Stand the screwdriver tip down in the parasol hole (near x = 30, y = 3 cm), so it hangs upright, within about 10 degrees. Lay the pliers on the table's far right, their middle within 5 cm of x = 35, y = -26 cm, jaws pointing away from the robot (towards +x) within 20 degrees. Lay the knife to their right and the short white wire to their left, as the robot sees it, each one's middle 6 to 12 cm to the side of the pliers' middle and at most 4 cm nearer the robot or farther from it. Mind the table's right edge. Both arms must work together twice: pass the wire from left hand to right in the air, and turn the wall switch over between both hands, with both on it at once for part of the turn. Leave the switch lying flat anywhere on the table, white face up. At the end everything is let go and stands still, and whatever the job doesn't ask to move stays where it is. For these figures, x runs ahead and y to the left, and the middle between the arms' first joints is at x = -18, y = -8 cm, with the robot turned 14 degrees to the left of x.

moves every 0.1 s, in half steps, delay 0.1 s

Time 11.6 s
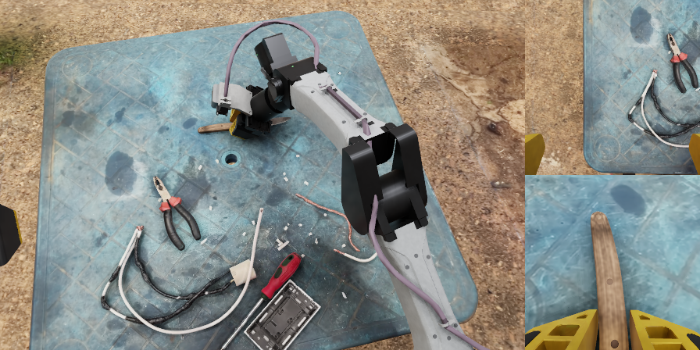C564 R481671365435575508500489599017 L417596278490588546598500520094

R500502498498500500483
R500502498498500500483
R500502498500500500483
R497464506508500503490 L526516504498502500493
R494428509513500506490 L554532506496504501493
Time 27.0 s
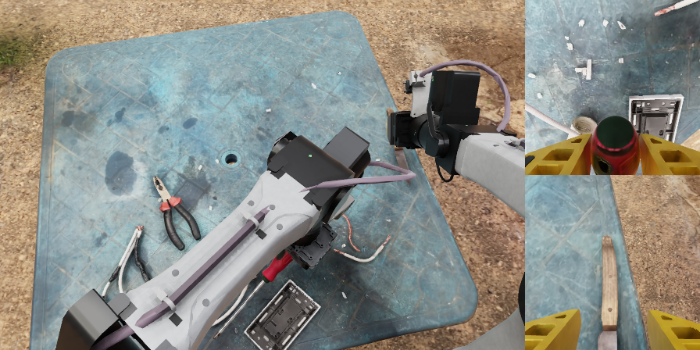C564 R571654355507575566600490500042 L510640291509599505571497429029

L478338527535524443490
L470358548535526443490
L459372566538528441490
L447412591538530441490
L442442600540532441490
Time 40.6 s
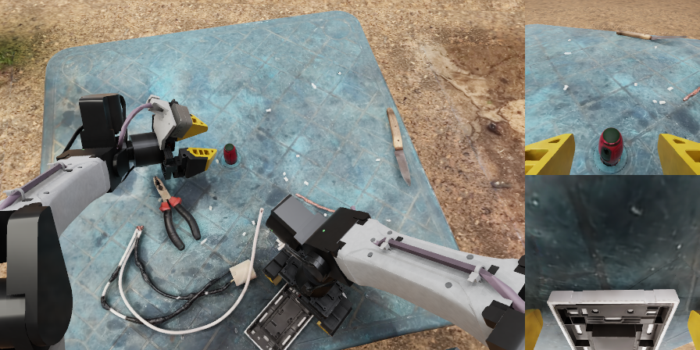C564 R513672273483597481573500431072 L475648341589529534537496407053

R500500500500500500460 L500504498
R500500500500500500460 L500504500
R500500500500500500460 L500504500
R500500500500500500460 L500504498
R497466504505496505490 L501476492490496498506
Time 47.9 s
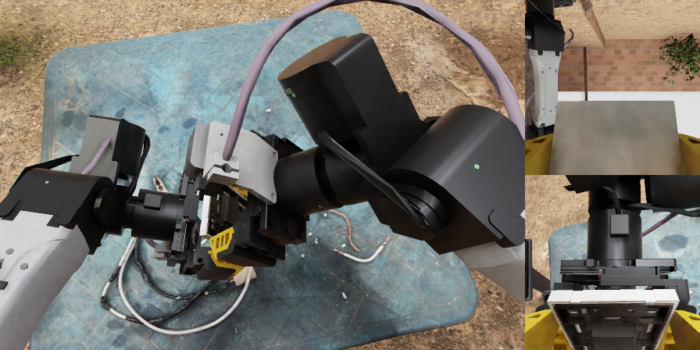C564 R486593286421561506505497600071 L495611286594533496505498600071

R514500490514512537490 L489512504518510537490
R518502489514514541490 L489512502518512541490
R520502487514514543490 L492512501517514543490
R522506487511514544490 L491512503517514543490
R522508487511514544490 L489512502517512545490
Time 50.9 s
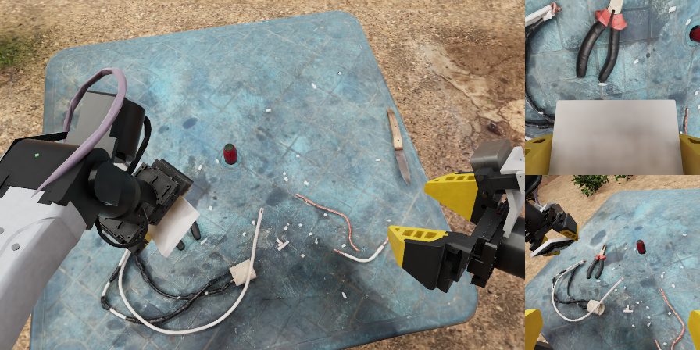C564 R544599291429546554569532564093 L456638302510596526563473573071

R616498545469544455500 L345570522528530563490
R617520541462552456500 L349568521526528563490
R617538539458560459500 L352568515522528564490
R610562532455570463500 L367564509517526561490
R605568529457576463500 L378564505513524557490
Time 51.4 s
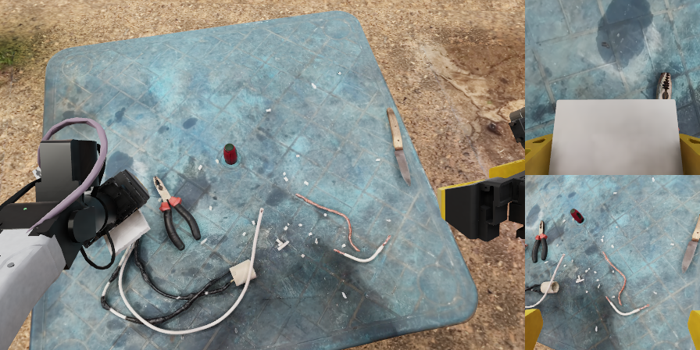C564 R565605299462574555592524531093 L429653311485585551580481557071

R592582521459582463500 L399572498508522552490
R585602513459586467500 L416584491501518545490
R578602506464576472500 L442584483493514533490
R572590503473566476500 L458576481490508525490
R553556498485544481500 L471558481491504517490
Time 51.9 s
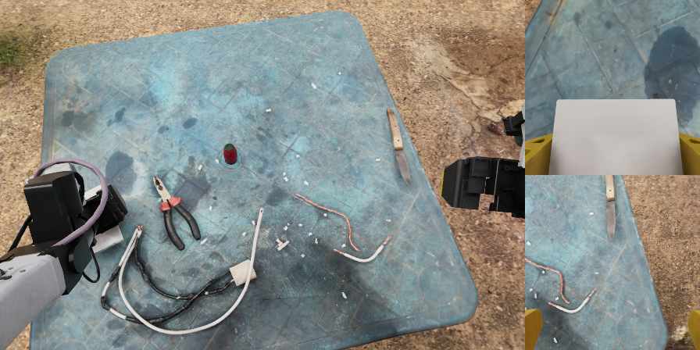C564 R578621304501589546599506486093 L416666314473575561588494546071

R531530495490526488500 L477546480492500513490
R519510497495514493500 L478528482494498509490
R510508500497506495500 L480516483494496509490
R506508499 L480510485497496508490
R504508501 L480508485497496508490
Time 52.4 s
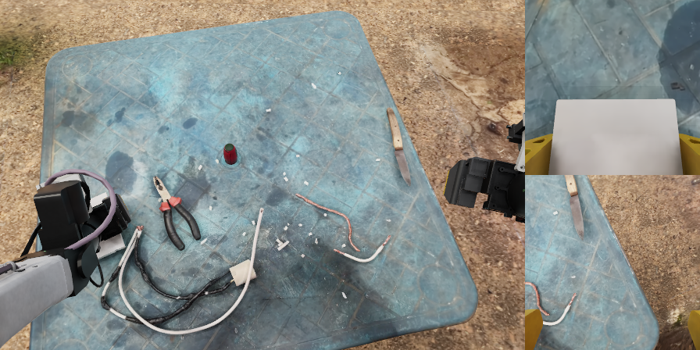C564 R581624304509590542597502475093 L416671314473575560589496545071

R502508500 L480508485497496508490
R502506500 L480508485497496508490
L484506487497496508490
L489504492
L495502495
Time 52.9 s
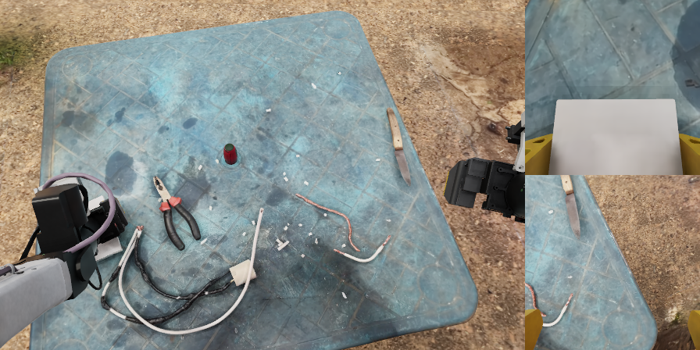C564 R582625304510591541597500475093 L414671312470575559589500546071

L496502497
hold
hold
hold
hold
L502500500500500498524
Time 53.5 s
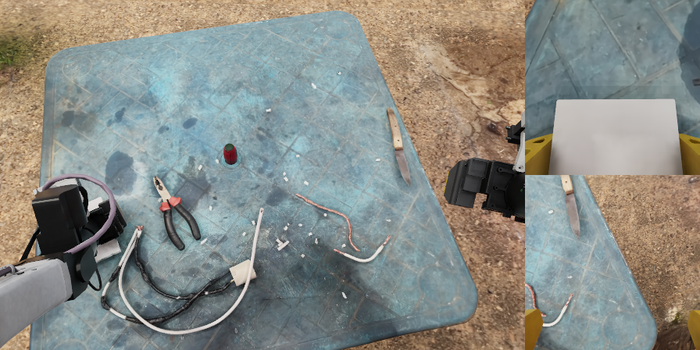C564 R582625304510591541597500475093 L413672312469575558589501547071

L502500500500500498524
L502500500500500498520
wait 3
L498452512514502502500
L496404524526502504500
L507388505522502503500
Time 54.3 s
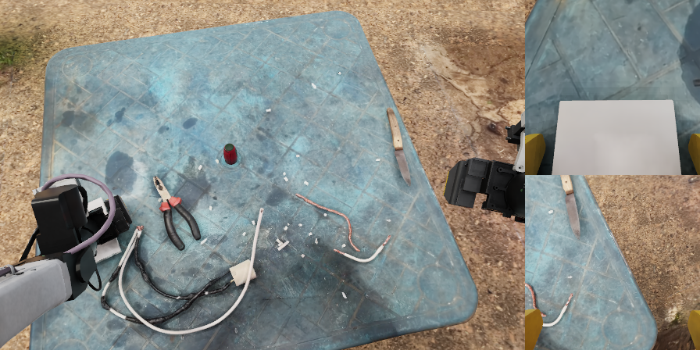C564 R582625304510591541597500475093 L412669312468573561588500547094

L519394485512502502500
L560426469498512498500
L593448462490520496500
L632448474496532497500
L646444485502536498500
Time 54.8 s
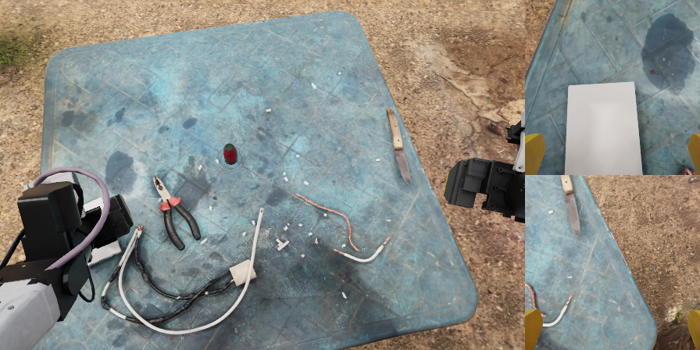C564 R582625304510591541597500475093 L425655306476576560593501537094

L653454490506536499500
L656466488506534499500
L656476486506534499490
L654478486507532497490
L654478488509532497482
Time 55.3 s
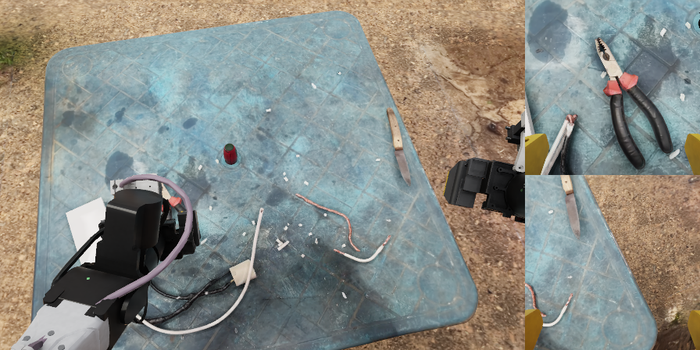C564 R582625304510591541597500475093 L459652302496576565600500506084

L657478490509532497487
L660478497509532497481
L664474500509532495486
L664472502509532493481
L668470500509534493487
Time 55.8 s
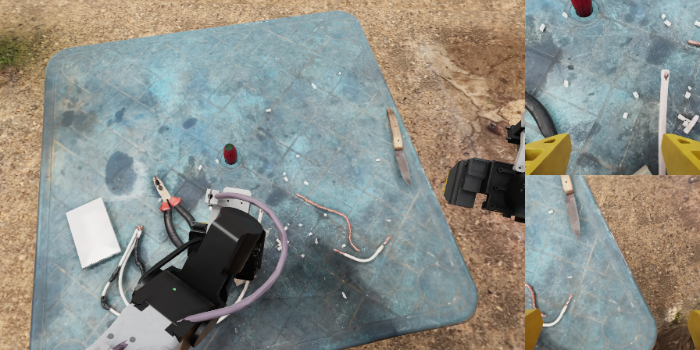C564 R582625304510591541597500475093 L492652298514575564598501478051

L669474496509534493481
L671476495509536493486
L671484493507538495494
L674492489507540495500
L676504485505544495500
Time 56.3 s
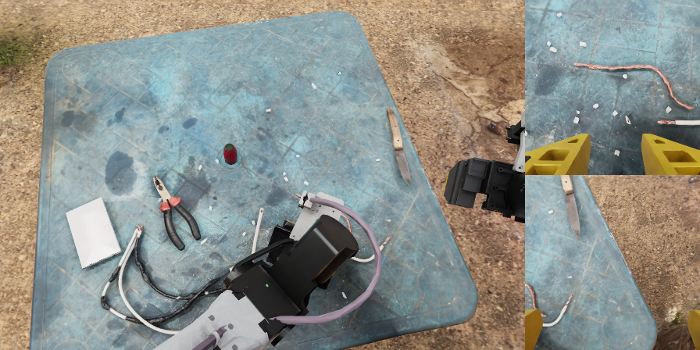C564 R582625304510591541597500475093 L525653297530573561589500455032

L677512483505546495500
L647526491505540497500
L620534497505534497500
L575518498503524496500
L547500495503516496500
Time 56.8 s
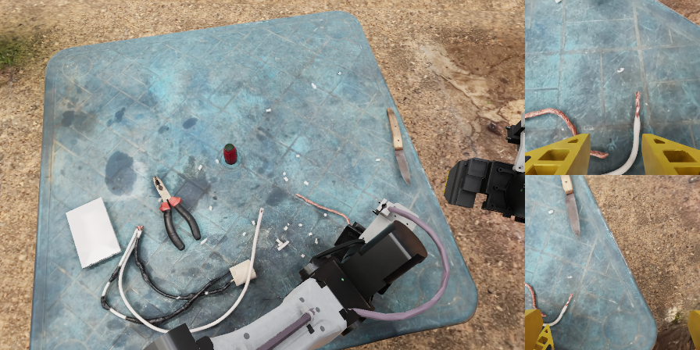C564 R582625304510591541597500475093 L549662296542573554578501437032

L535480493503510494500
L533474495503508492500
L531476495503508494500
L529478494503508494500
L523484494503506496500
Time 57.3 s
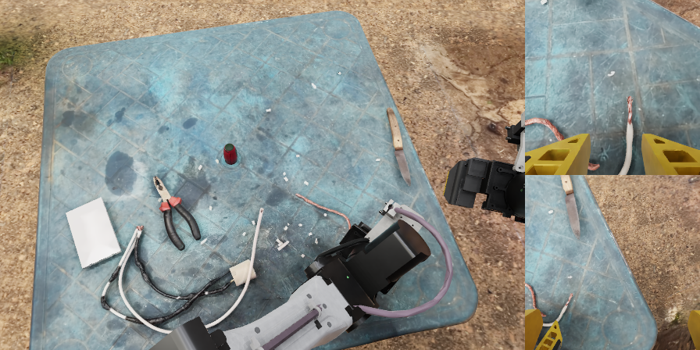C564 R582625304510591541597500475093 L552660296545572553576500435032

L513496494
L507500497
hold
hold
hold
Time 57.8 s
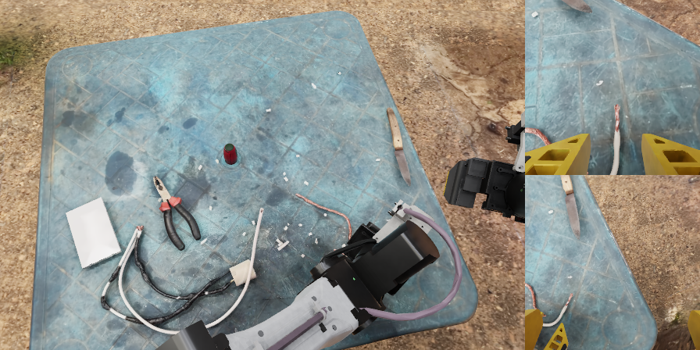C564 R582625304510591541597500475093 L554660296546571553575500434032

R498498500 L507518507
L514534514
L516548517
L512552516
L509540518
L509530518
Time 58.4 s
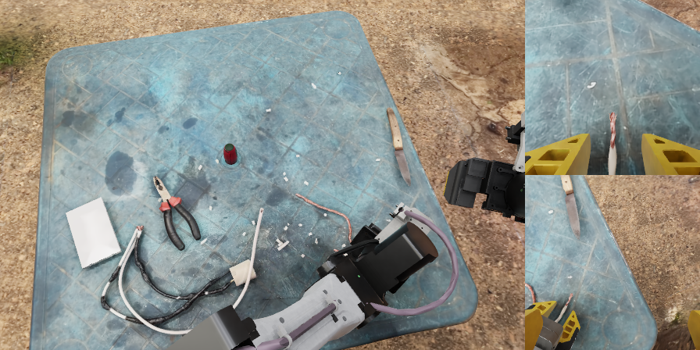C564 R582625304510591541597500475093 L557669298546572552575501433032

L505520517
L504516515
L498510512
L496504510
L496500510
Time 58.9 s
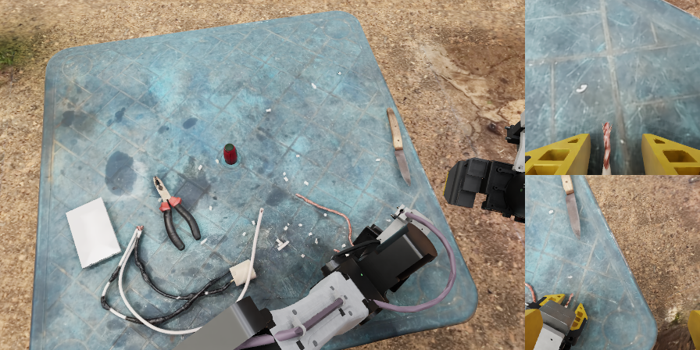C564 R582625304510591541597500475093 L559672299546572552574501433032

L496498510
L494500509
L495500505
L495502503
L495502503
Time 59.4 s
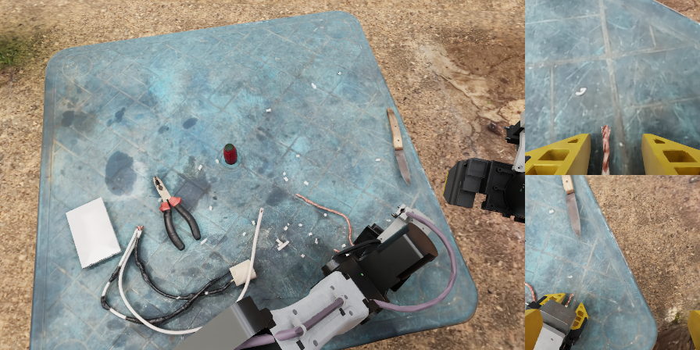C564 R582625304510591541597500475093 L559672299547571552574500433032

L495502503
L495502503
L496502501
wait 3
L498502500498502500468
L498502500498502500468
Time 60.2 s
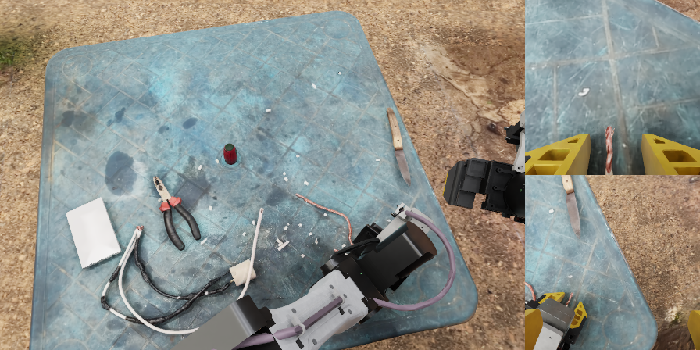C564 R582625304510591541597500475093 L559672300547571552574500433010

L498502500500500500491
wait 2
L499504496
L504466501503500494498
L510430504508500489498
L506414503506500489498
L502396502506500489498
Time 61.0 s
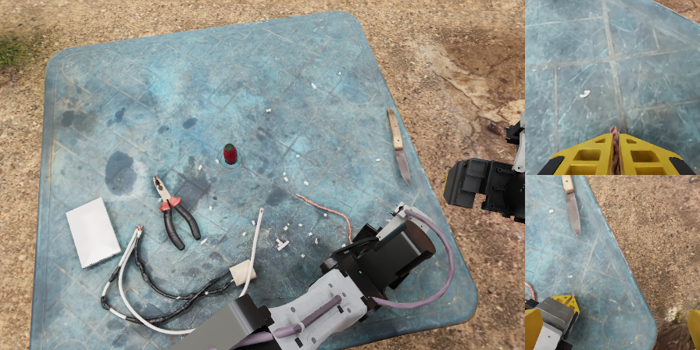C564 R582625304510591541597500475093 L559671300547571552574500433003

R470504507497502508488 L474382510513496470498
R437510514494506515488 L450376520518490450498
R407516522484514540482 L415372527519488442498
R395520524472526560487 L398376530516486440498
R382520528468532576482 L396372528516488436498
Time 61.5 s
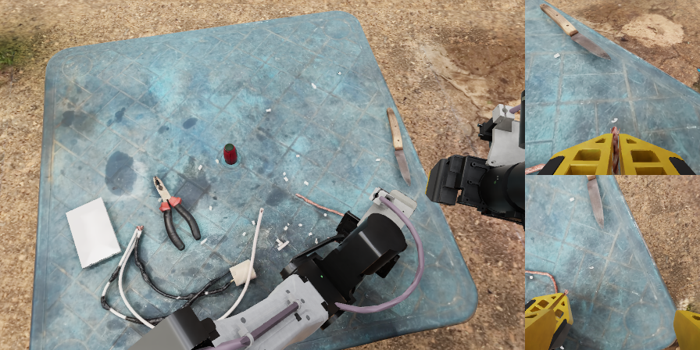C564 R567628306495596529594514470066 L546647307563541566576484437003

R368518528466534584487 L401368523517490434498
R360514526466534590482 L404368521517492434498
R358510524463532593487 L404370519515494433498
R357508524463532595484 L404372519515494431498
R354504528463530595490 L406372518515496431498
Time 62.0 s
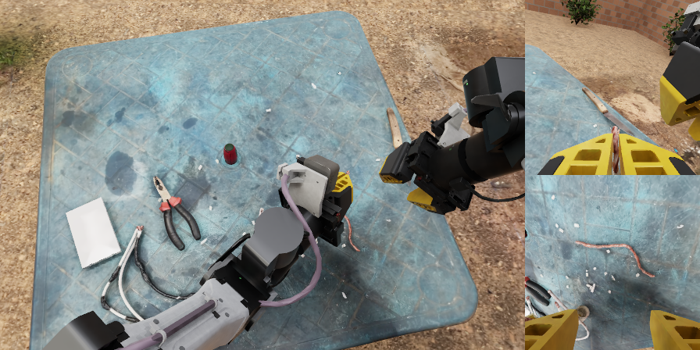C564 R546633312455588516573546449039 L527624314566501575571464439003

R352504517456530596495 L419390513509498443498
R354514503446526597500 L430404509505502454498
R358516490440524598500 L460432500503504470498
R363512480434524597500 L481454491501506482498
R387508462436516575500 L496472485500506490498
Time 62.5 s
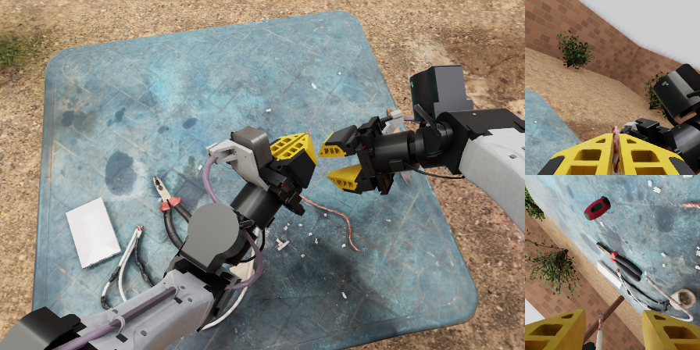C564 R517633323416550520529573438035 L514610319560480577562451439003

R409510447433508552500 L496474487499504492498
R450514456445504530500 L496474487501504494498
R481516467457502515500 L496474487501504494498
R498520475470502507500 L495480491
R499520480481498505500 L497492495
